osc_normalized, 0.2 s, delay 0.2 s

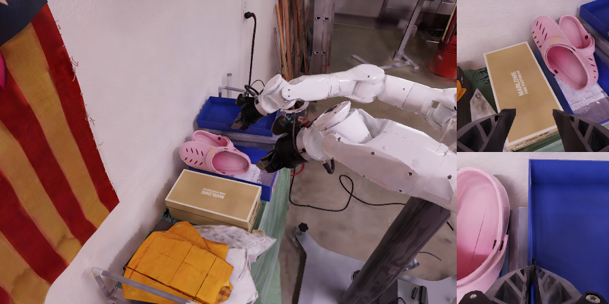R 698 -97 140, 66 1 -75, 6 -100 3, 3. L 511 216 326, 62 -25 -74, -38 -93 0, 40. Camera 421 763 889, 24 -68 -70, -94 -33 0

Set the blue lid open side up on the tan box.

[-0.001, 0.003, 0.015, 0.002, -0.008, 0.001, 1.00, 0.000, 0.000, 0.000, 0.000, 0.000, 0.000, 0.09]
